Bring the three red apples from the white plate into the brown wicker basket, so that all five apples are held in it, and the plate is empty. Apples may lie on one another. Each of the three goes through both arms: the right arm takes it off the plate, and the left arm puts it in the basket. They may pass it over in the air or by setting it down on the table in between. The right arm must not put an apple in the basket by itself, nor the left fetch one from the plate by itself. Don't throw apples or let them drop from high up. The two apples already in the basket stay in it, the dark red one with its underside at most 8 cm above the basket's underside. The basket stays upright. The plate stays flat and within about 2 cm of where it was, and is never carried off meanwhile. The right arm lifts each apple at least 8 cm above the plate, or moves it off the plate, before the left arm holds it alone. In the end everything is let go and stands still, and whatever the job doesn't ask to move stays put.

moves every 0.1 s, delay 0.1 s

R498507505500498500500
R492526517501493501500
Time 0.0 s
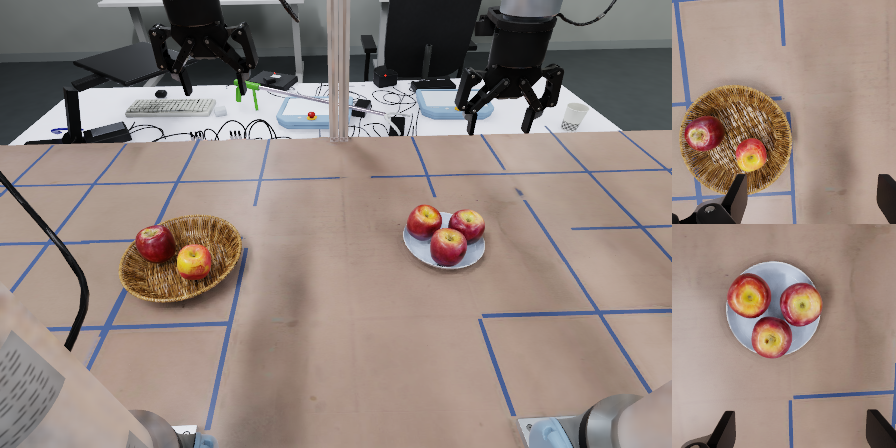C543 R566580389504600495600496499088 L449566397501600507600500498088

R484553533501486502500
R475584546502478503500
R467610553502471503500
R472592542502476502500
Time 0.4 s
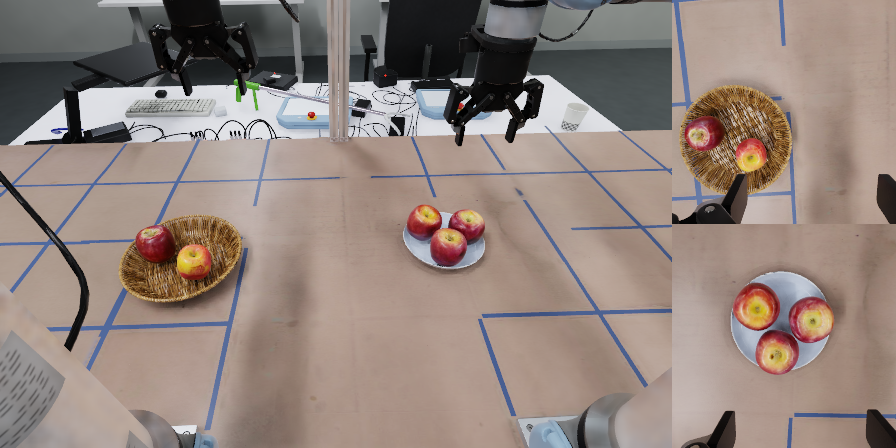C543 R562594397503600496599498512088 L449566397501600507600500498088

R469602538502473502500
R469603530502473502500
R469602524502474503500
R474585517502478502500
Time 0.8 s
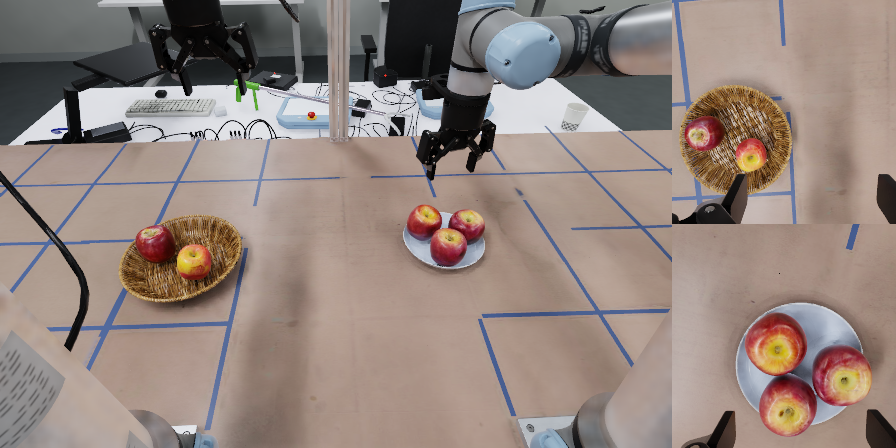C543 R556615406502600498595499531088 L449566397501600507600500498088

R482560510501485502500
R489536505501491501500
R494519502501495501500
R497510501
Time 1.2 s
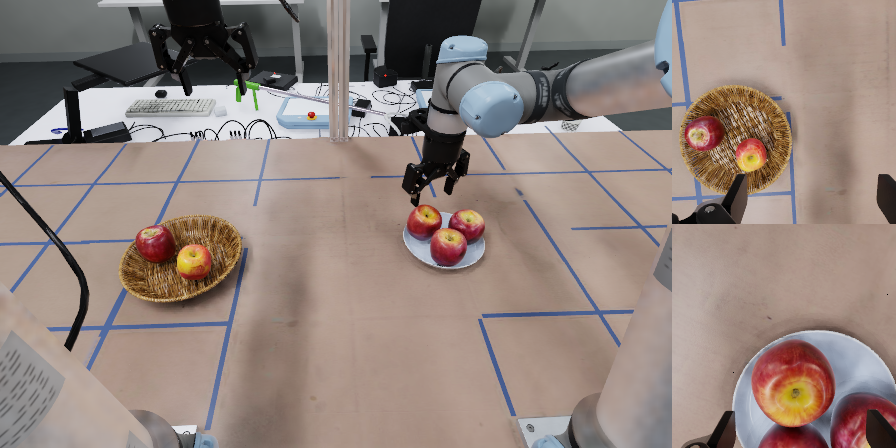C543 R551632409500600500589500545088 L449566397501600507600500498088

R498505500
R499503500
hold
hold
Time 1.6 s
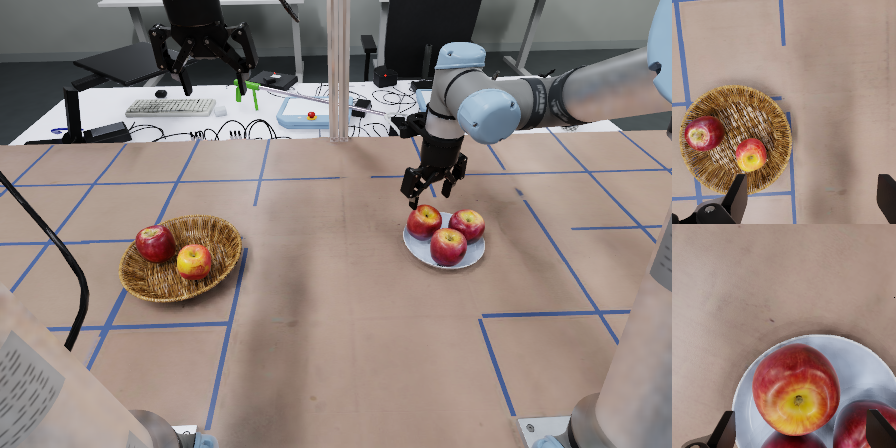C543 R550633409500600500589500546088 L449566397501600507600500498088

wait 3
R500504499499498499500
R501509498499497499500
R501515498499495499500
R501518498500494500500
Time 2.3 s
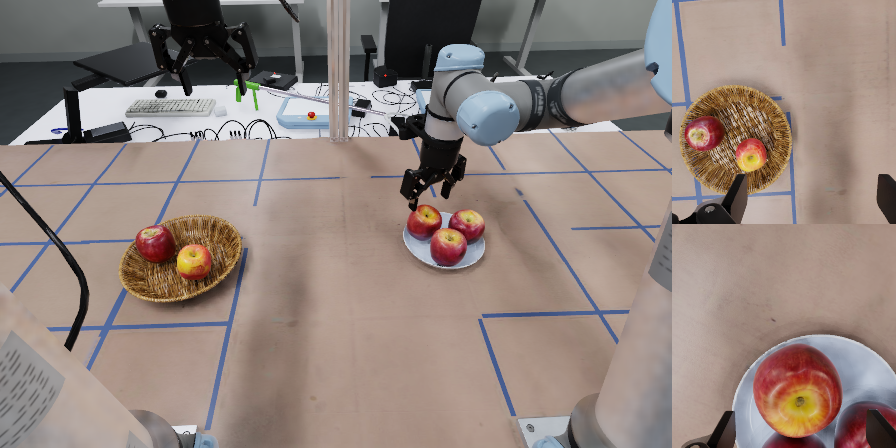C543 R550634409500600500588500547088 L449566397501600507600500498088

R501520499500494500500
R501521499500493500500
R501522499500495500500
R501522500500496500500
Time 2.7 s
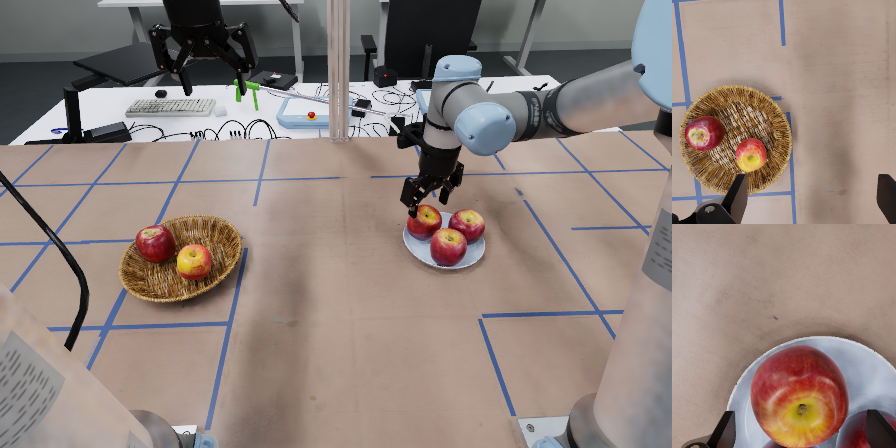C543 R550640408500600500585500552088 L449566397501600507600500498088

R501522500
R501522500
R501522500
R501522500
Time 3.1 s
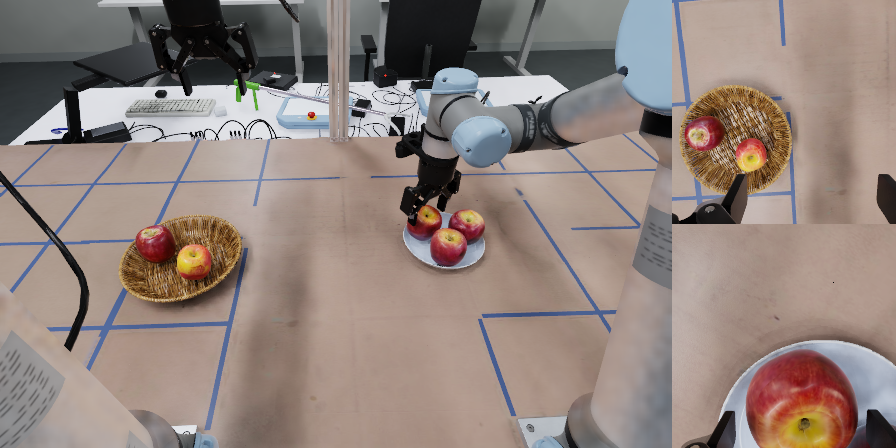C543 R550644408500600500584500554088 L449566397501600507600500498088

R501520500
R501518500
R501515500
R500512500
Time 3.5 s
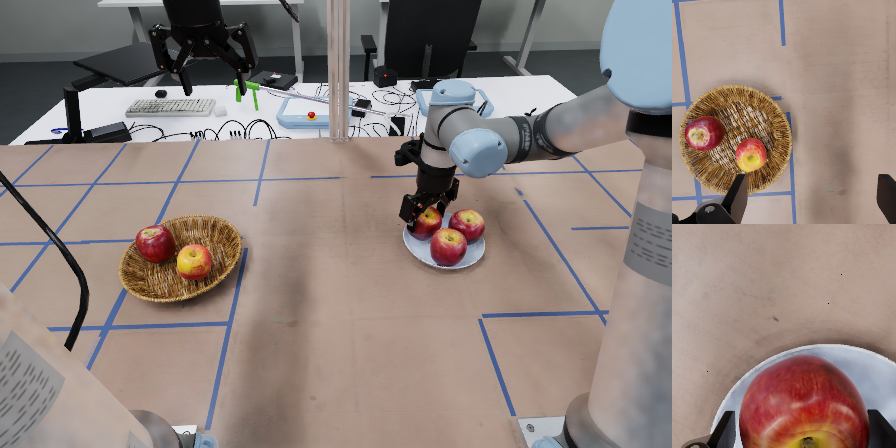C543 R550649408500600500584500554088 L449566397501600507600500498088

R500508500500501500492
R500504501500501500492
R500501501500501500460
R500498501500500500460
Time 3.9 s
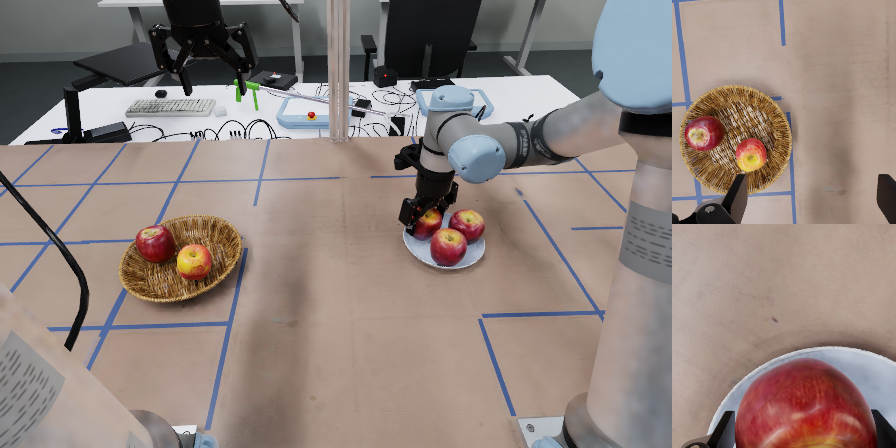C543 R550651408500600500584500554083 L449566397501600507600500498088

R501495501500500500460
R501493500500500500460
R498483500500506500460
R494474501500512500460
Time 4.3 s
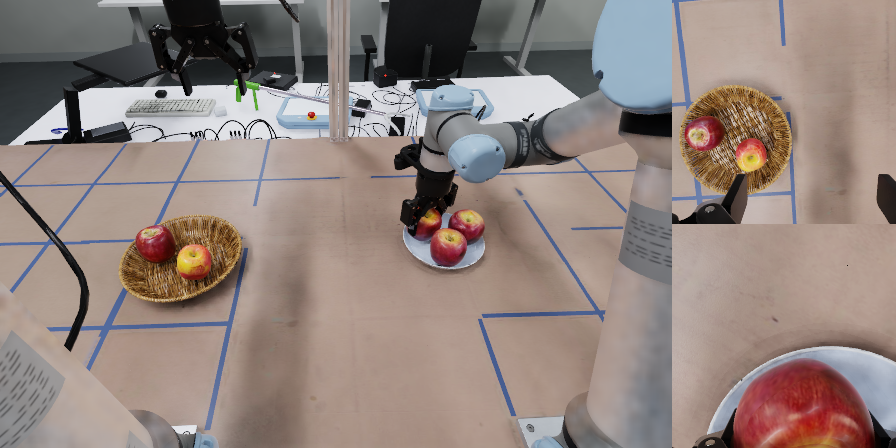C543 R550651408500600499584500554077 L449566397501600507600500498088

R481464503501517500460
R468458504501521500460
R456455505501522500490
R448454505501523500490
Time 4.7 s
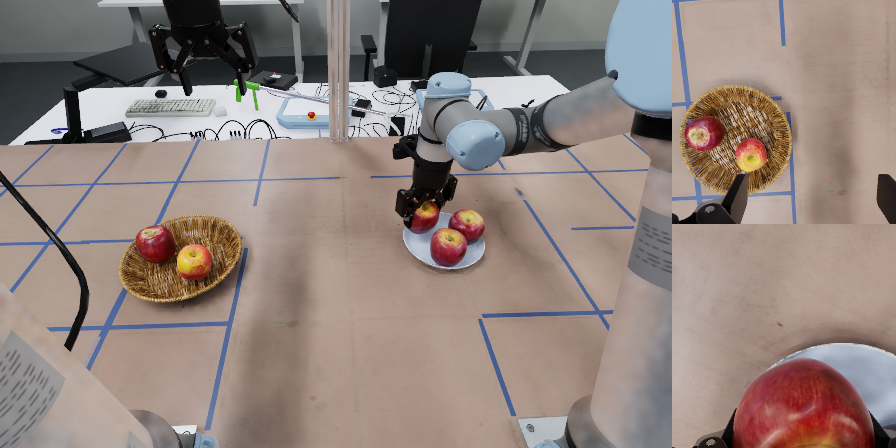C543 R545643408500600499591500541076 L449566397501600507600500498088

R447457505501524500490
R448460505501524500490
R457467504501521500490
R466473503500518500490
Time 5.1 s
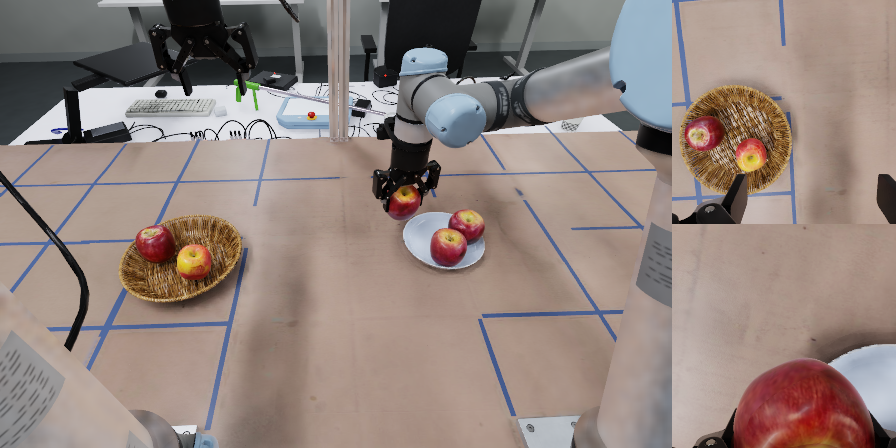C543 R533633409500600500598500522076 L449566397501600507600500498088

R477482502500513500490
R486490502500508500490
R493494502500505500490
R497497502
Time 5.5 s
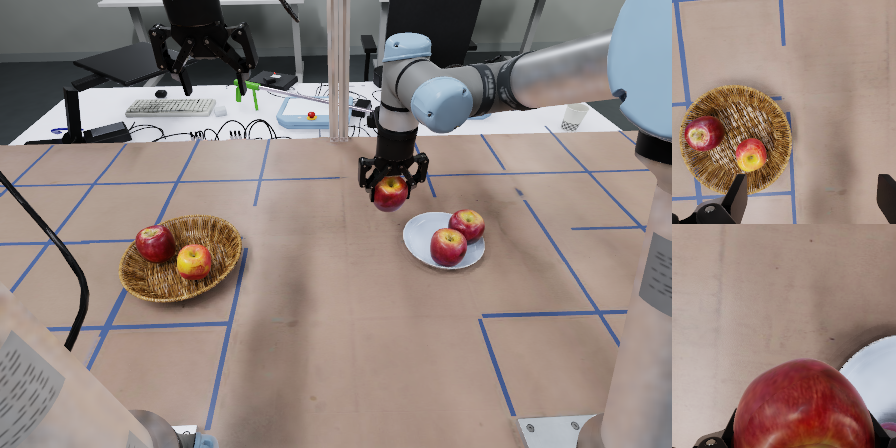C543 R527629409500600500599500512076 L449566397501600507600500498088

R499498501
R499498501
hold
hold
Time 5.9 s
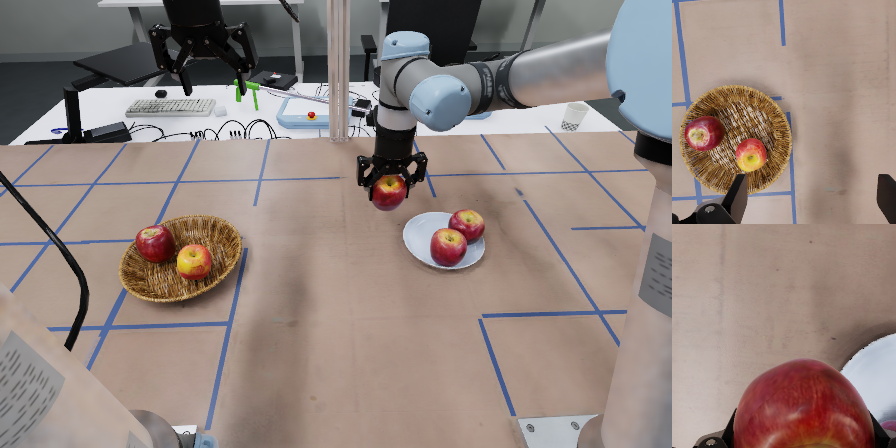C543 R527629409500600500599500511076 L449566397501600507600500498088

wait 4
R496504500
R492508501500501500490
R488512501500502500490
R485514502500503500490
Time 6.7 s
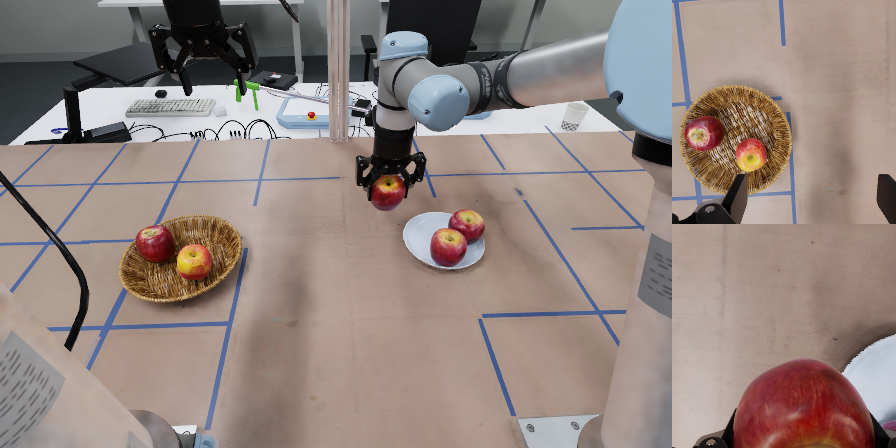C543 R526630410500600500599500510076 L449566397501600507600500498088

R483515502500504500490
R482515502500504500490
R482515502500504500490
R482515502500504500490
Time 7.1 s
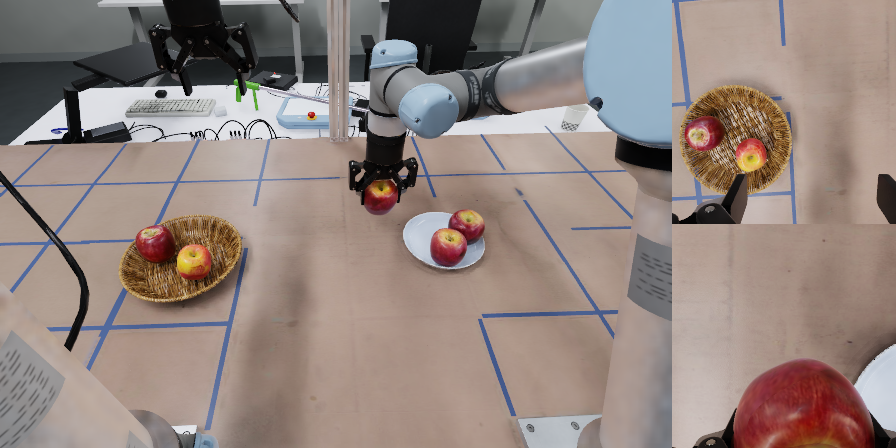C543 R522633410500600499600500507076 L449566397501600507600500498088

R482516502500504500490
R482516502500504500490
R483517502500504500490
R483517501501504500490
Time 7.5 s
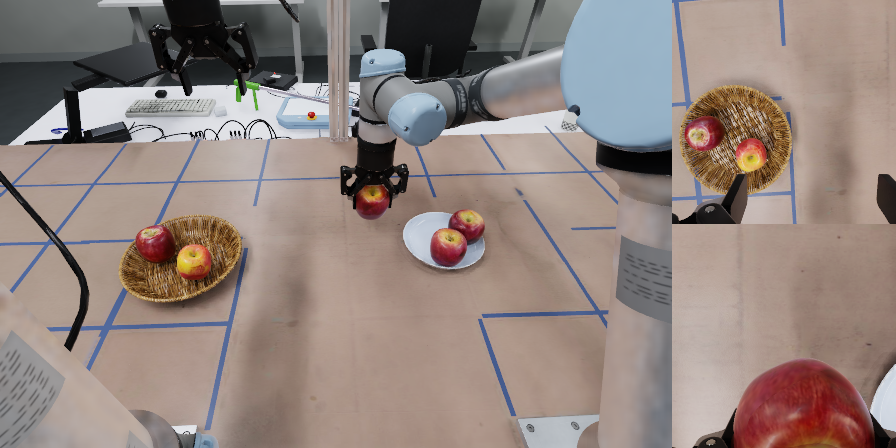C543 R518637410500600499600500504076 L449566397501600507600500498088

R485518501501503500490
R486519501
R488520501
R490521501
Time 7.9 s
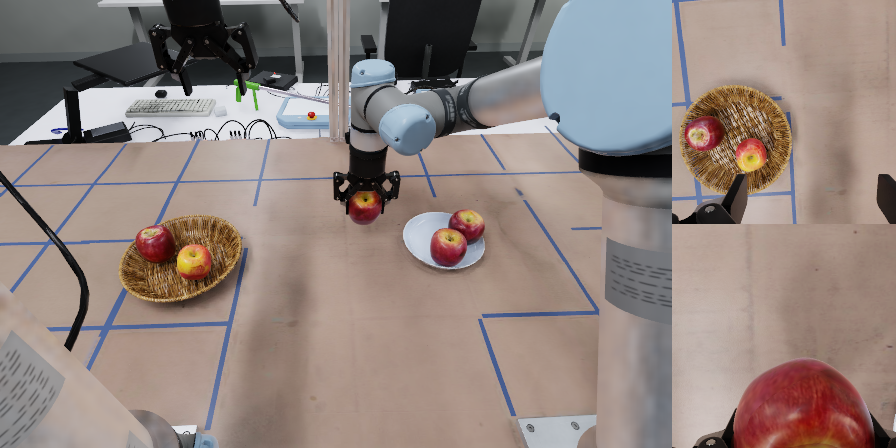C543 R514642410500600500600500502076 L449566397501600507600500498088

R492522501
R495523501
R497521500
R499520499
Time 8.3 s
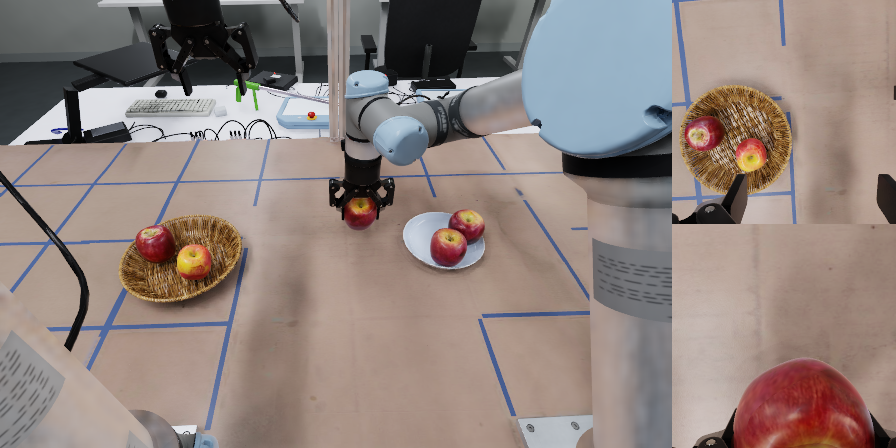C543 R512646411500600500600500501076 L449566397501600507600500498088

R500516499
R500512499
R500508499499501500514
R500505499499501500512
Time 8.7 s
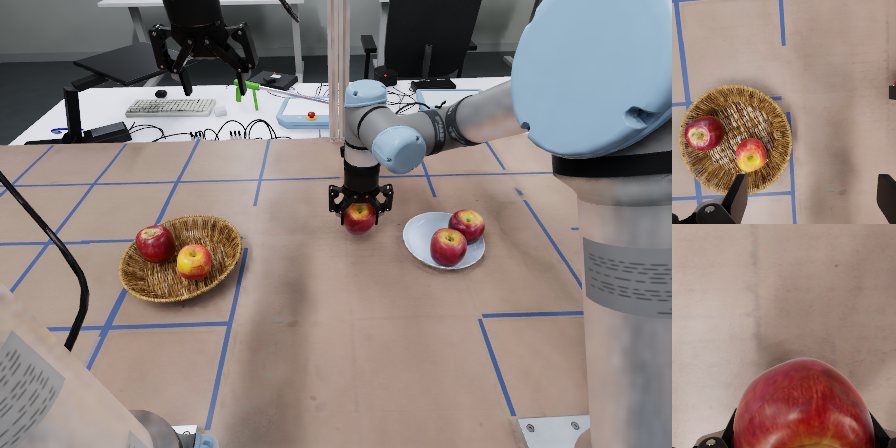C543 R512650411500600500600500501076 L449566397501600507600500498088

R500503499499501500512
R500502499500500500512
R500497500500500500512
R500493500
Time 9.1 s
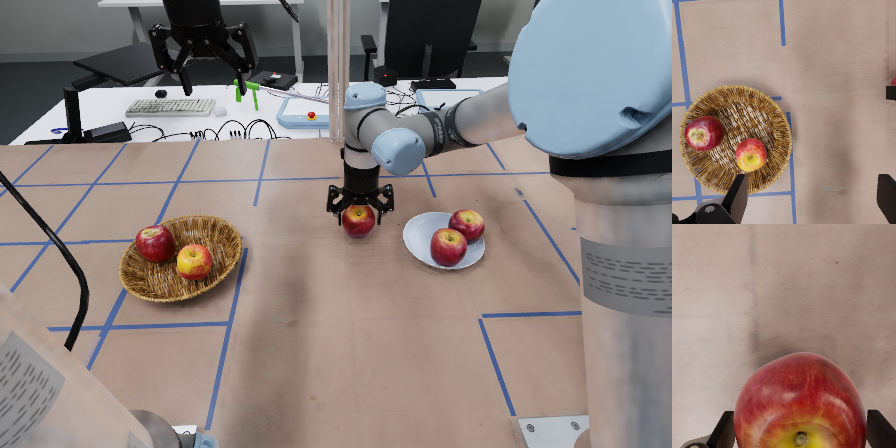C543 R512651411500600500600500501088 L449566397501600507600500498088

R500480500
R501468500500501500500
R513454494
R525446489
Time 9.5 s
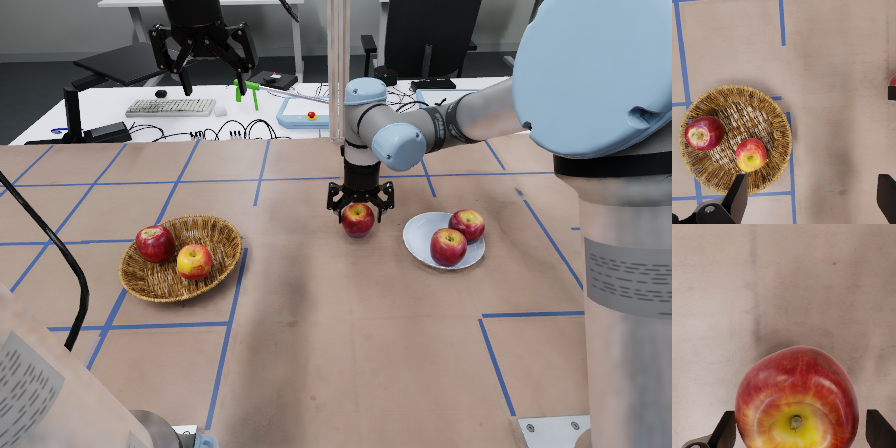C543 R512646410500600499600500501088 L449566397501600507600500498088

R540445482500502500500
R551448475
R559451471500502500500
R563453469
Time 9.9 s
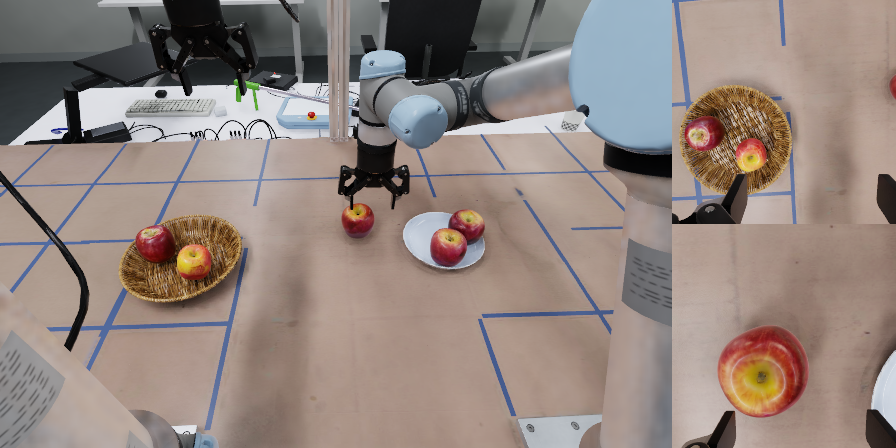C543 R520635407500600500600500499088 L449566397501600507600500498088

R565454468500502500500
R566454468
R562457470500502500500
R558461471
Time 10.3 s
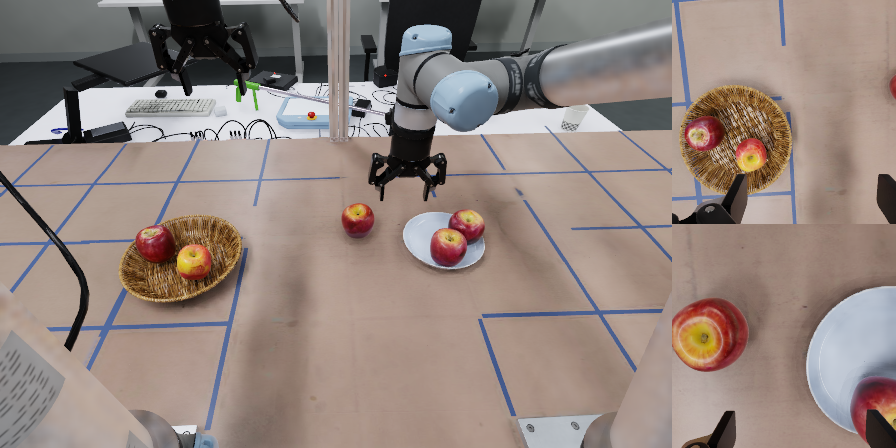C543 R538622399500600500600500498088 L449566397501600507600500498088

R547468476500502500500
R537475481
R525483487
R515490492
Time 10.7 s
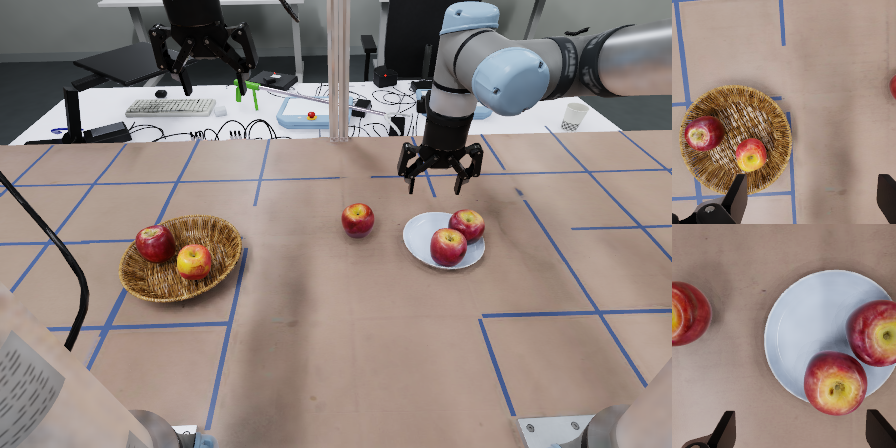C543 R548615395500600500600500496088 L449566397501600507600500498088

R508494495
R504497497
R502499498
R501499498
